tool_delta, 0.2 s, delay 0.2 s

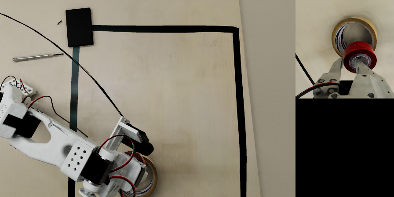R -16 469 -73, 28 95 -15, -84 32 44, 14. Camera 559, 0 99 14, 100 0 0

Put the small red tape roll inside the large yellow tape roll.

R502498495499500502486
